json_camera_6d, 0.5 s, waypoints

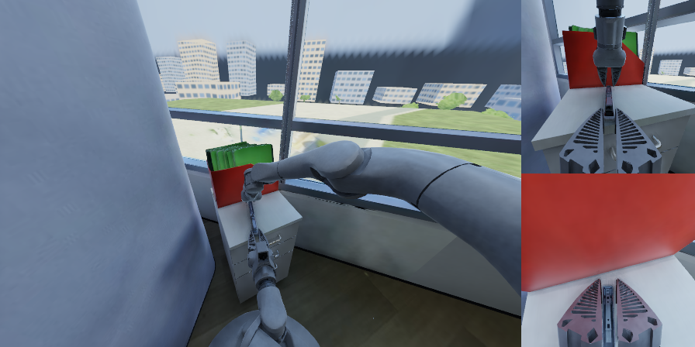R -61 157 881, -10 40 91, 98 -9 15, 33. L -24 282 713, -18 -35 92, 98 -9 16, 26. Base. Camera 637, 1 -84 -54
{"right": {"position": [-0.061, 0.157, 0.881], "rotation": [-0.143, -0.913, 0.382, 0.985, -0.091, 0.150], "gripper": 0.033}, "left": {"position": [-0.024, 0.282, 0.713], "rotation": [-0.032, -0.931, -0.363, 0.983, -0.094, 0.156], "gripper": 0.026}, "base": [0.000, 0.000, 0.000]}

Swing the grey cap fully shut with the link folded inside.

{"right": {"position": [-0.062, 0.161, 0.882], "rotation": [-0.146, -0.913, 0.382, 0.984, -0.093, 0.153], "gripper": 0.019}, "left": {"position": [-0.024, 0.282, 0.713], "rotation": [-0.031, -0.932, -0.362, 0.983, -0.094, 0.156], "gripper": 0.015}, "base": [0.000, 0.000, 0.000]}
